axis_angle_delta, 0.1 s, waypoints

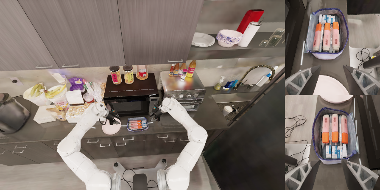R 498 -124 144, -2 58 -81, 100 3 0, 34. L 487 161 150, 2 -57 -82, -100 -3 0, 37. Camera -96 -18 1129, 67 -4 -74, -6 -100 -1

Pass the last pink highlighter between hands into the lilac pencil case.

right position: -0.2 -1.9 0.6; rotation: -0.95 0.31 -0.05 0.9; gripper: 3.4
left position: 0.0 0.0 0.0; rotation: 0.26 0.02 -0.97 0.5; gripper: 3.8
